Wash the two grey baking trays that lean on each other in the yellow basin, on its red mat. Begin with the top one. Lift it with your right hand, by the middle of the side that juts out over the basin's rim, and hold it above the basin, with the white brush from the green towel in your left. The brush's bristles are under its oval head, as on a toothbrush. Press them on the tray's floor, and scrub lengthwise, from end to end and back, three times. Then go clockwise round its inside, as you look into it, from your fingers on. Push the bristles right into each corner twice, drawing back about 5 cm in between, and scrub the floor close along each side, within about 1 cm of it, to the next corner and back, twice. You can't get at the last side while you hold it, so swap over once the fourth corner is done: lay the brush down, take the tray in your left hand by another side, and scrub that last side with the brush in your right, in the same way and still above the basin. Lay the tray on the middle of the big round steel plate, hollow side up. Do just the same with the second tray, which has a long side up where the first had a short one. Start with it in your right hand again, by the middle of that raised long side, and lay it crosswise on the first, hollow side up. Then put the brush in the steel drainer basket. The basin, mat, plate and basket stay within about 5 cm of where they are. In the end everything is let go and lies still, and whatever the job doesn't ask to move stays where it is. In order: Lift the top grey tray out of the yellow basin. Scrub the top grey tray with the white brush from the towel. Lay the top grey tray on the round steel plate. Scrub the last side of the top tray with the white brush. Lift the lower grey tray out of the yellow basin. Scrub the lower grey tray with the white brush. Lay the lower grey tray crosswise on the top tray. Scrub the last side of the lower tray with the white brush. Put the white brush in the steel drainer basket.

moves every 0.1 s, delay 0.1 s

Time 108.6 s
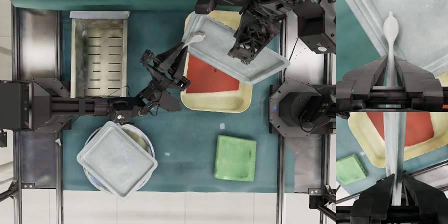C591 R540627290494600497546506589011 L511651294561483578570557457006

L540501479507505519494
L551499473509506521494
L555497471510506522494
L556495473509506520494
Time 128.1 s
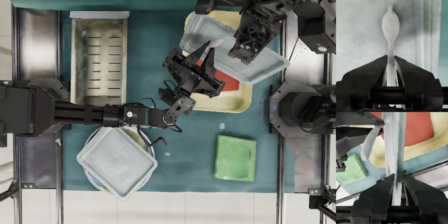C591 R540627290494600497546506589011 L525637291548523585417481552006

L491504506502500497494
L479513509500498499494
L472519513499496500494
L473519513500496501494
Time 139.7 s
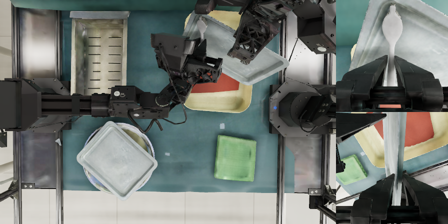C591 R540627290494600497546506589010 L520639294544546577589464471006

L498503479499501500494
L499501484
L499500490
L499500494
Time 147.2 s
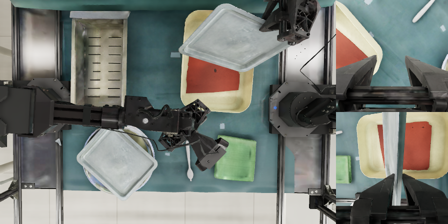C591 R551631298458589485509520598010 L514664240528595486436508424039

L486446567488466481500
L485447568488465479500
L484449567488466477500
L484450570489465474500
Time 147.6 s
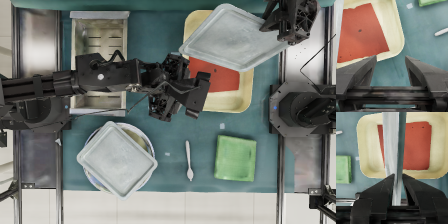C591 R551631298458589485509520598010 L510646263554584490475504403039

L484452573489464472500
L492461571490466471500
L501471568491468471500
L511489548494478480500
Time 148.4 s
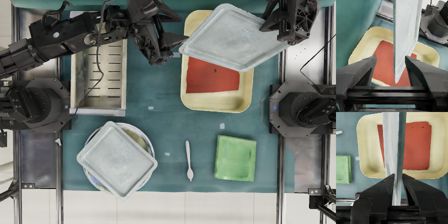C591 R551631298458590485509520598010 L509630297584551518531484406039

L505501502
L505502502
L505502502
L504499503
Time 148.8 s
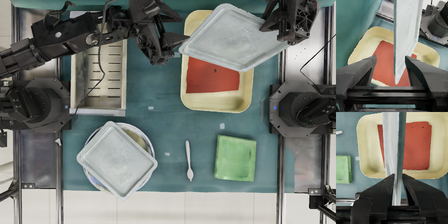C591 R551631298458590485509520598010 L510631298584551518531483406039

L502498502
hold
hold
hold
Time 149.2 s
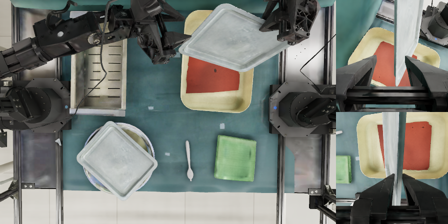C591 R551631298458590485509520598010 L510631298584551519531483406039

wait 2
L509504500
L517507501500500499500
L524513502
L528515501
L524512501
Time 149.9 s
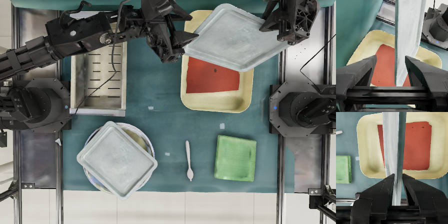C591 R551631298458590485509520598010 L516634299584550519531483407039

L520509499
L511504499
L505501498
L501497498
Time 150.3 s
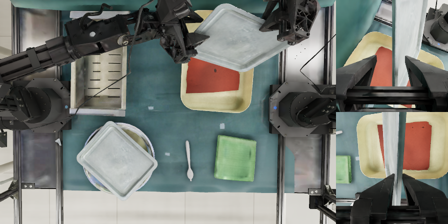C591 R551631298458590485509520598010 L522637300584551519531483407039

L500498498
L500498498
L500498499
L500498498
L500498498
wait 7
L500498500500499500460
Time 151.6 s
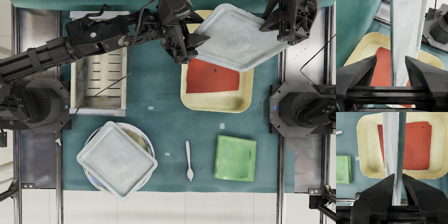C591 R551631298458590485509520598010 L522637299584550519531483406039

L500499500500499500460
L500499500500500500474
L499501502500500500494
L499500502500500500494
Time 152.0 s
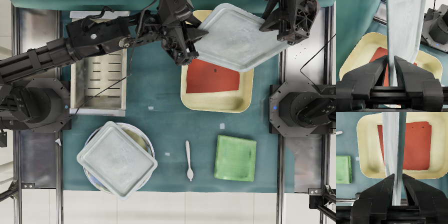C591 R551631298458589485509520597010 L523637299584550519531483407006

L499501501500500500494
hold
L499501502
L499501502
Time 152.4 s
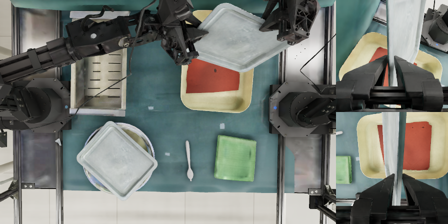C591 R551631298458589485509520597010 L523637299584550519531483407006

hold
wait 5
R501500500501500500517
R500500499501499500517
R501501500500500500514
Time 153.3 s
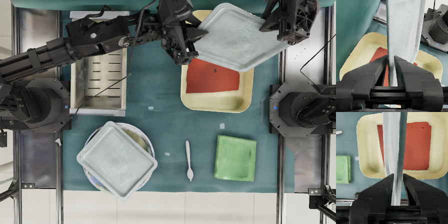C591 R551631298458589486508520598018 L523637299584550519531483406006

hold
L501498497
L501499497
L501499498
R504495503499501499506 L501497498
R508488507499502499506 L501496499
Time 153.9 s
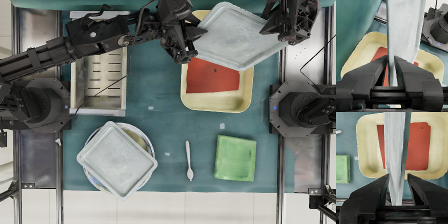C591 R551630298458590486508519598028 L522638300584551519531483407006

R510472507502499501500 L501496499
R511461505504495503500 L501496499
R498455488510482509500 L502495499
R485456473514471513500 L502495499
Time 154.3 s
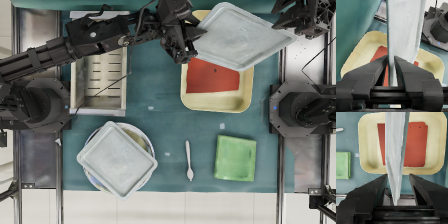C591 R555621299456589487503516599032 L522638300584551519531483407006

R471476450511460513500 L501495500
R464495433506453510500 L499497501500499499494
R466518426498453505500 L496499503498498499494
R470533426493455500500 L493499505497497499494
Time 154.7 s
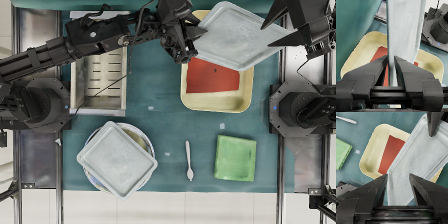C591 R545614282453585475456501590032 L522637300584551519532483407006

R475544430490459497500 L490501507495495499494
R477549432488461496500 L488505509493494500494
R479552433487464497500 L487507511493494501494
R480554434487466497500 L487508511494494501494
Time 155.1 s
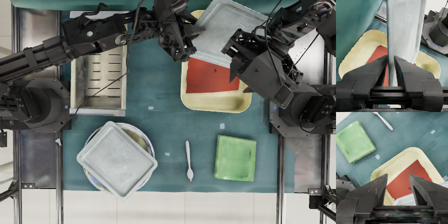C591 R536627258473581447417509556032 L520637301584551520536477410006

R481556435488470499500 L489507507494495501494
R482558436488472500500 L491507505495496501494
R483559437488476501500 L493508502497498501494
R484559438489479502500 L494508500498499501494
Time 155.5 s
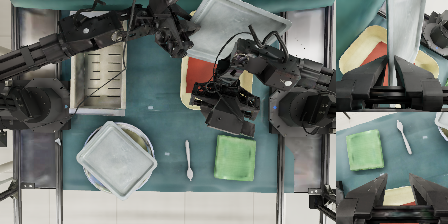C591 R528646237495572431403513520032 L518639302582553521540471413006

R486560440489483503500 L496507498
R487562441490486504500 L497507497
R489564443491489504500 L499508495501501501494
R490565443491491504500 L501510492501502502494
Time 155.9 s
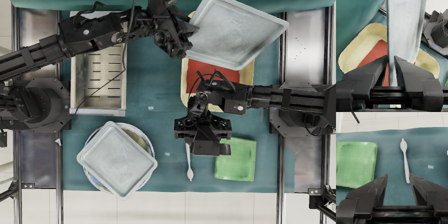C591 R522667216506564423400507498032 L517640302582553521541470414006

R492567450493495504500 L502509490502503502494
R494568457494497504500 L502510490502503502494
R497558471497499502500 L501507493502502502494
R500548483 L500506495
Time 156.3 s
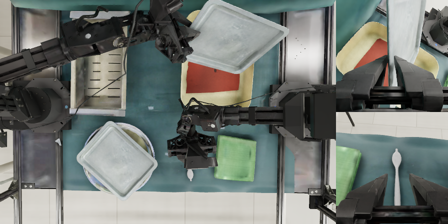C591 R518690200507558419400499491032 L518641300582553520539472413006

R502527492 L500505498
R503512496 L499505499
R504503497 L499506499
R504501497 L500505498
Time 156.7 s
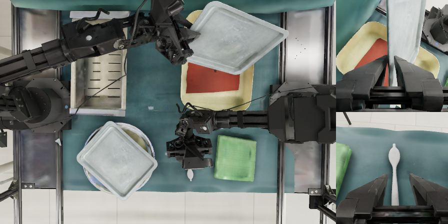C591 R517700198506558419400499492032 L518641299582554520539473412006

R504500497 L500505499
R503500498 L500505499
L500505499
L500505499
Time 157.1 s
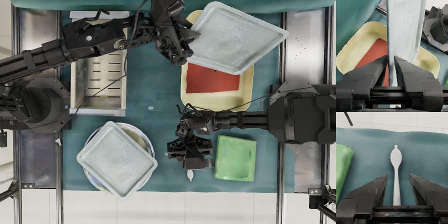C591 R518700197507558419400500491032 L518641299582554520539473412006

L500503500
L500502500
L500502500
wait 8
R500511500
R501522500
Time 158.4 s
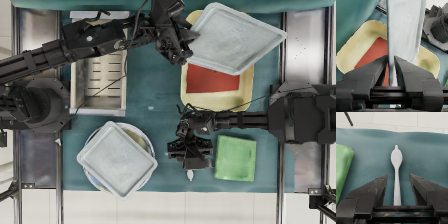C591 R518700197507558419400500491032 L518642299582554520539473412006

R501529500
R500531499
R500526499
R500520499
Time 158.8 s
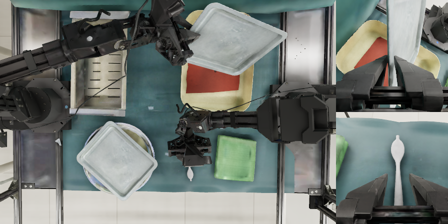C591 R518709197507557418400500491032 L518642299582554520539473412006

R500511500
R499505500
hold
hold
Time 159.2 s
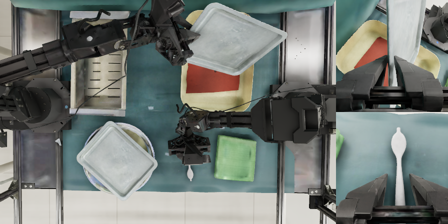C591 R519713197507557418400500491032 L518642299582554520539473412006

hold
hold
R499500500500500500467
R499499500499500500467
R499499500500500500481
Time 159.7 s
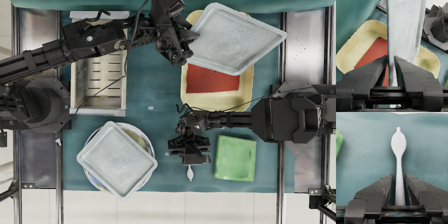C591 R519714197507557418400500491012 L518642299582554520539473412006

R499499500500500500494
R499500501500500500494
R499499500500500500494
R499482501
R499465501502500500494
R504448509513501495494
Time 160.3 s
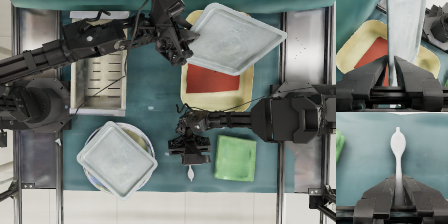C591 R519712197509558419400502491006 L518642299582555520539473412006

R510441517523502491494
R515444530535508490494
R516449540543512491494
R515455548546519494494
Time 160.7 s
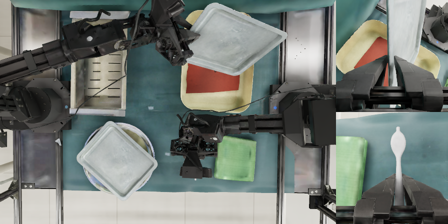C591 R523695204514578439402520503006 L518642299582555520539473412006

R513459550546524498494
R510461553544530503494
R509461553542532507494
R507459552539534513494
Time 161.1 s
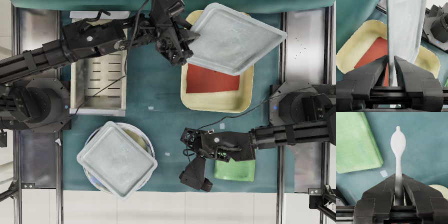C591 R529682222509599486412514546006 L518642299582555520539473412006

R506458552537535517494
R506458550534536522494
R507459550532536525494
R505458549530534529494
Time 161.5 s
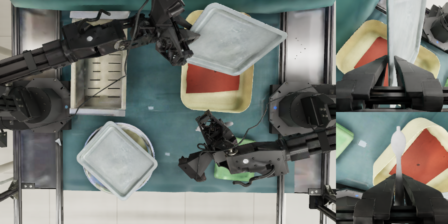C591 R532668239494595530445472579006 L518642299582555520539473412006

R505457548528533532494
R504455547527531536494
R504454545526529539494
R503453543525525542494
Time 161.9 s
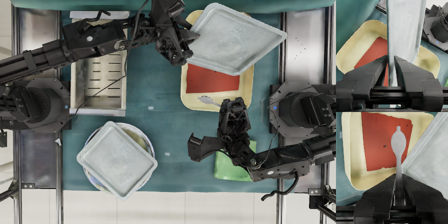C591 R535653254482575564499435576006 L518642299582555520539473412006

R503453541525522544494
R500453542526516547494
R499454544527512548494
R493465550527504543494
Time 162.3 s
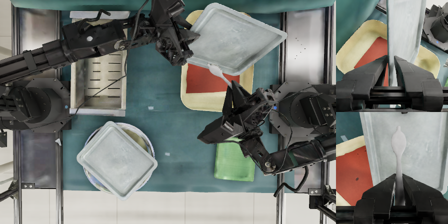C591 R537638268472539588556432548006 L518642299582555520539473412006

R489475557527499538494
R490492552520497522494
R494503544513497509494
R496506524507497502494
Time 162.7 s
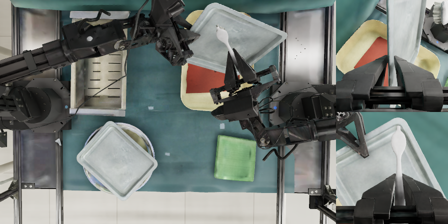C591 R536631286466503594581451531006 L518642299582555520539473412006

R496503510504498500494
R496501502503499499494
R496501499503499499494
R496501500
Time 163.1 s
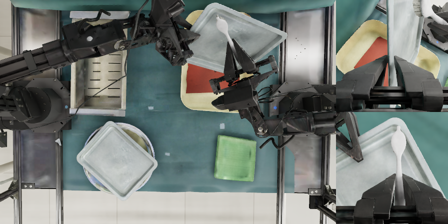C591 R536632291465500594582451530006 L518642299582555520539473412006

R496501500
R498501500
hold
hold
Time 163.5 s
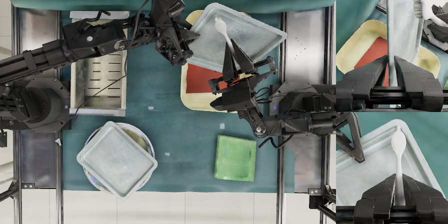C591 R535632291464498593581450530006 L518642299582555520539473412006

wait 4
R499502503499501499494
R497503506498502499494
R498507514497503498494
R498509520497503497494
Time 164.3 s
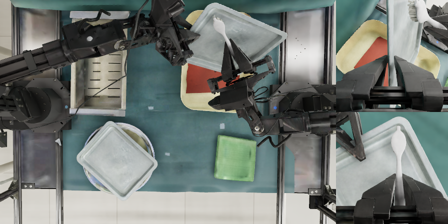C591 R534634292465499594580448530006 L518642299582555520539473412006

R500505518497502498494
R500500512
R509501505
R517502501499501501494 L501500497
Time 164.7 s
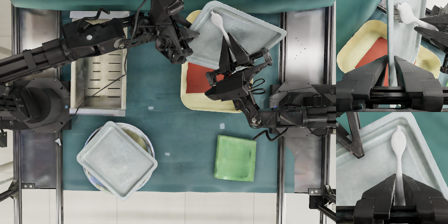C591 R534636296465502594579447530006 L518642300581555520540473412006

R535511497499503502494 L501500497
R547518493499504503494 L501500497
R554527487497509513494 L501500498
R556532485496513522494
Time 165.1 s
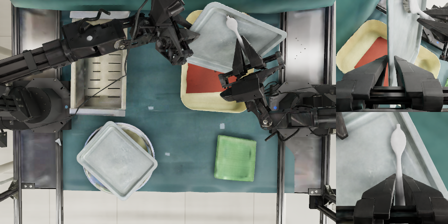C591 R546641294469502595582451528006 L518642299582554520539473412006

R551534485497516527494
R547535487498518526494
R536528490497516519494 L499500502
R527523493496514512494 L499500502
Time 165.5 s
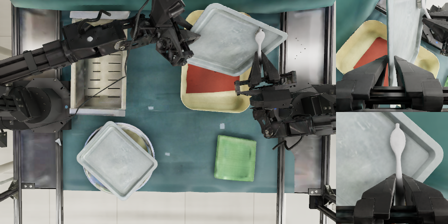C591 R562652289486498599598483513006 L518642298582554519539473412006

R510508499497506501494 L499500502
R497497504499499491494 L499500502
R480483509499491479494 L499500502
R468474512499486471494
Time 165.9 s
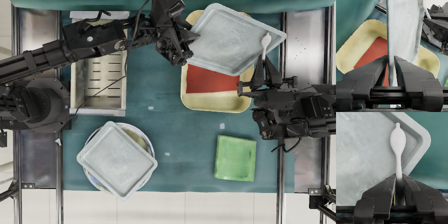C591 R564655288490501600598482510006 L518642298582555519539473412006

R457466515500484472494
R450463517501483475494
R445466515500488485494
R442468513498493494494
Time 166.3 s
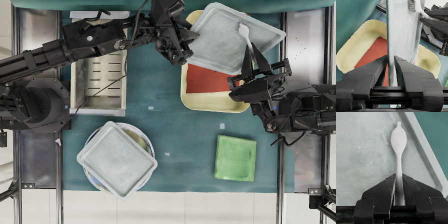C591 R550645294474508596582449527006 L518642299581555520539473412006

R452474509498496499494
R463478506500497502494
R490489501499500502494
R511497497499502502494
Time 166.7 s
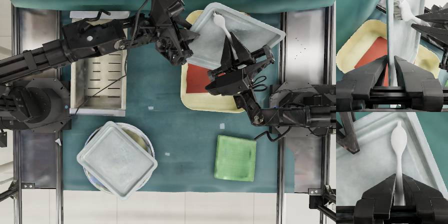C591 R535638297469510595579447531006 L518643299581555520539473412006

R532507493499504503494
R546517491499505503494
R553526488497509512494
R555532486496513522494
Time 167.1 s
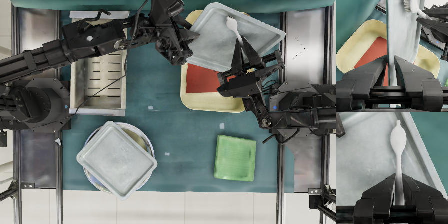C591 R546642295474510596583451528006 L518642299582554520539473412006

R550535486496516527494
R544535487497516527494
R535530491497515519494
R527523493496514512494
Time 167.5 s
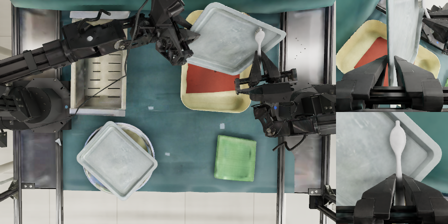C591 R562653290488508599598483513006 L518643299582554520539473412006

R509507498498505500494
R496495503499497492494
R479482508500490479494
R468472511500486471494
